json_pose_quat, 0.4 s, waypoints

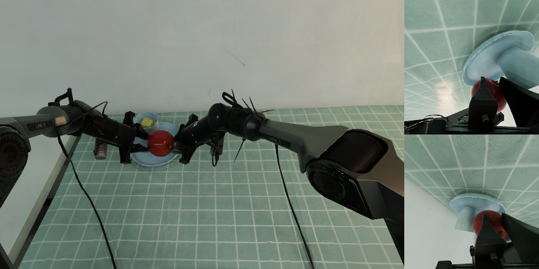R 426 127 59, 24 62 -75, -97 16 -18, 30. L 436 218 58, 32 -47 -82, 93 1 36, 31. Camera 10 33 570, 67 3 -75, 0 -100 -4
{"right": {"position": [0.426, 0.127, 0.059], "rotation": [0.319, -0.629, 0.691, 0.157], "gripper": 0.030}, "left": {"position": [0.436, 0.218, 0.058], "rotation": [0.294, 0.702, 0.647, -0.042], "gripper": 0.031}}

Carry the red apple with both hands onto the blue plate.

{"right": {"position": [0.424, 0.137, 0.038], "rotation": [0.319, -0.632, 0.689, 0.158]}, "left": {"position": [0.436, 0.218, 0.039], "rotation": [0.299, 0.704, 0.641, -0.060], "gripper": 0.030}}
